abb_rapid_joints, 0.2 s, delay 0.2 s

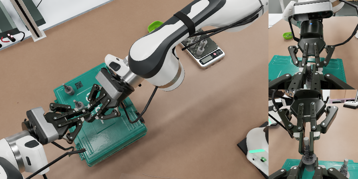R joints -27 54 75 -129 39 175 -106, 400 20 178, -6 88 -47, 100 6 0, 26. L joints 34 70 -89 -143 -41 203 115, 398 28 221, 6 -89 -45, -100 -6 0, 14. Camera 152 15 810, 36 -24 -90, -53 -85 1
T_ROB_R: MoveAbsJ [-27.2,54.4,75.0,-128.6,38.9,175.0,-106.3], vmax, fine, tool0;
T_ROB_R: g_MoveTo 25.9;
T_ROB_L: MoveAbsJ [34.1,69.6,-89.5,-143.1,-41.1,203.3,115.0], vmax, fine, tool0;
T_ROB_L: g_MoveTo 14.5;

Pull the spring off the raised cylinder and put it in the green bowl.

T_ROB_R: MoveAbsJ [-27.1,54.4,75.0,-128.6,38.9,175.0,-106.1], vmax, fine, tool0;
T_ROB_R: g_MoveTo 0.0;
T_ROB_L: MoveAbsJ [35.5,66.3,-92.0,-143.2,-43.7,201.2,113.6], vmax, fine, tool0;
T_ROB_L: g_MoveTo 0.0;
